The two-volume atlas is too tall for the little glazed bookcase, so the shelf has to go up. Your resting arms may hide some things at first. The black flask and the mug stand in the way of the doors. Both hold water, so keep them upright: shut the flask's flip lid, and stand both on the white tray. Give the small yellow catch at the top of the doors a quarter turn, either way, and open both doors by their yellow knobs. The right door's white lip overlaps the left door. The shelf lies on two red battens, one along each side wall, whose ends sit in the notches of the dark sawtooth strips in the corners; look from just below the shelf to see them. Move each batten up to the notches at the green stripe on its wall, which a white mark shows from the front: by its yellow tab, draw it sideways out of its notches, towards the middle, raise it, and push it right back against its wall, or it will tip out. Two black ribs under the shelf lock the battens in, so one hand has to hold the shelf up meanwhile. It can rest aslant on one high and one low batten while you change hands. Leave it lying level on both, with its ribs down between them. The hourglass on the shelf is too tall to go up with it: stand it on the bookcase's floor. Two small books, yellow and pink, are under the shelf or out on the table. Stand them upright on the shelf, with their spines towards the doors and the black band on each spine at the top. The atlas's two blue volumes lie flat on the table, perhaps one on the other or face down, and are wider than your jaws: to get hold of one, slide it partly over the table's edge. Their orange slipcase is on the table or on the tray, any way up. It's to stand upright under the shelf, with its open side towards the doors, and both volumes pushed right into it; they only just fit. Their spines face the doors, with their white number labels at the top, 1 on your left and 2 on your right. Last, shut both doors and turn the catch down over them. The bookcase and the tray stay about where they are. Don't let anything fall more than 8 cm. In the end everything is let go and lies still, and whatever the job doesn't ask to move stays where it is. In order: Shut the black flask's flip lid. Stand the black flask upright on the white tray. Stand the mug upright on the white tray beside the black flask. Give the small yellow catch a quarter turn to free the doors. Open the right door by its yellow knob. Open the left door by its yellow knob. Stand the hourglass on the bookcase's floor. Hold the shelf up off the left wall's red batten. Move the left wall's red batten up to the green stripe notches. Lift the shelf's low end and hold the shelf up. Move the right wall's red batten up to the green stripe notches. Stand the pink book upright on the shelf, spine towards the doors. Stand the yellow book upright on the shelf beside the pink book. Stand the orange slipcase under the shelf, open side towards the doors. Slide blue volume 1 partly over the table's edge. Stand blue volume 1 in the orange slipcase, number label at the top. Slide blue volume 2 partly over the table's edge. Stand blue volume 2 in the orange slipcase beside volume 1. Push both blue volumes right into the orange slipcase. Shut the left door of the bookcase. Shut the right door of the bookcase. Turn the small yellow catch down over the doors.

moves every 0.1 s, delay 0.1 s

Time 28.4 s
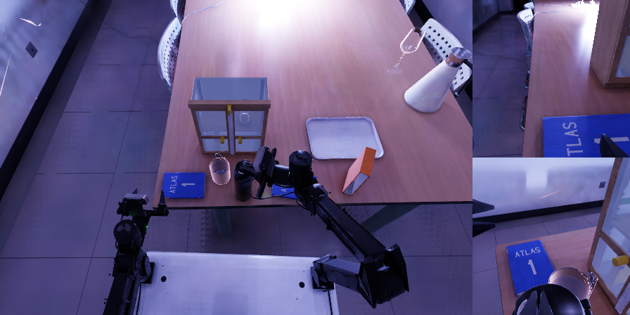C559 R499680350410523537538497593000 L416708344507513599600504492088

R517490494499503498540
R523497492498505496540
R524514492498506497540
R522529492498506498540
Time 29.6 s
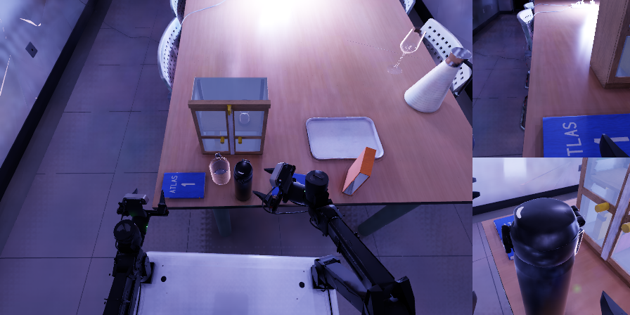C559 R514693343417528549551499586086 L416708344507513599600504492088

R503506499501502500500
R503506499
R503507499
R503506499500501500500
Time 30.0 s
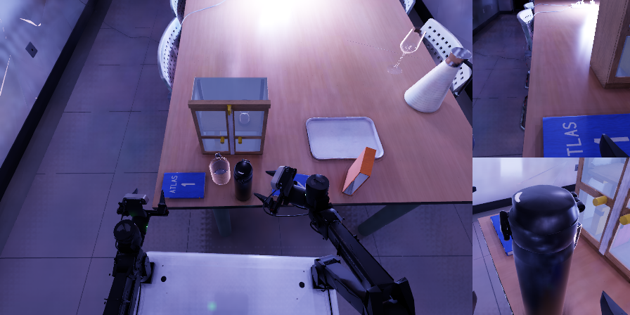C559 R515695343418527551552498585086 L416708344507513599600504492088

R502503500
hold
hold
hold
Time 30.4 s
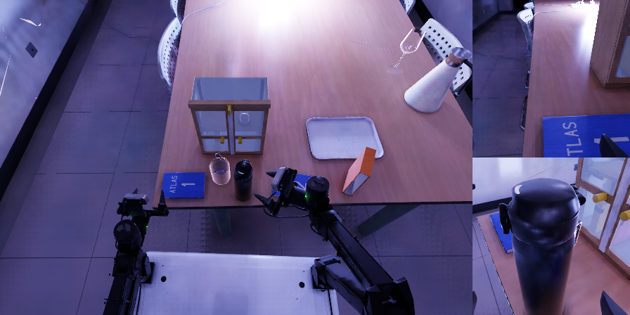C559 R515696342419527551553498585086 L416708344507513599600504492088

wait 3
R495502502
R490504505
R484505508
R480504511
R479502513
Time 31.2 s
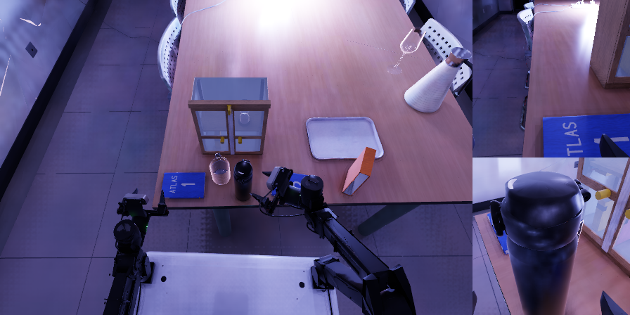C559 R511699345419529551553499585086 L416708344507513599600504492088

R481500513
R487499509
R489499507
R489499506
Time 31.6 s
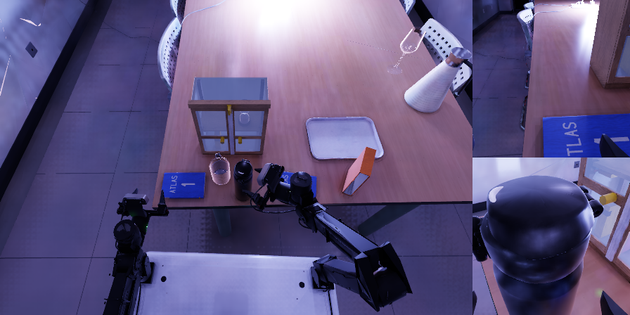C559 R505701349419528551553499585086 L416708344507513599600504492088

R490499506
R491499505
R492499504
R492499504
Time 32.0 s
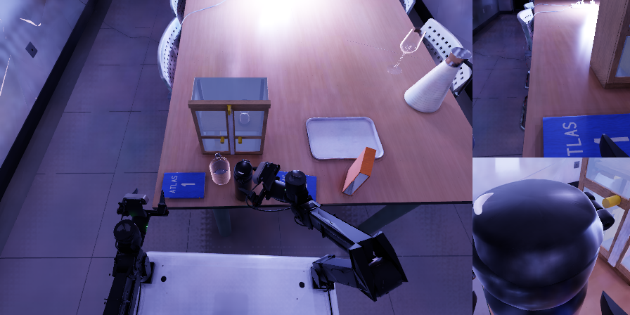C559 R502702351419528551553498585086 L416708344507513599600504492088

R493499504
R493498504
R495497503
R497497501
